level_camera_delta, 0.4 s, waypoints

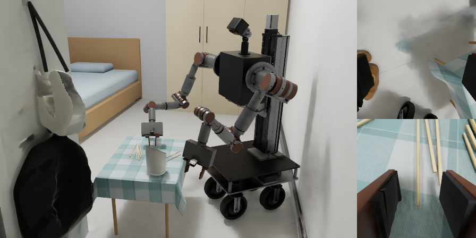R -173 878 1928, 5 73 -68, -100 0 -7, 33. L 74 763 1340, -23 97 -8, -84 -15 53, 72. Camera 923, 0 34 94, 100 0 0

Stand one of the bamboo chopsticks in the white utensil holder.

R501505499501500500498 L500500500
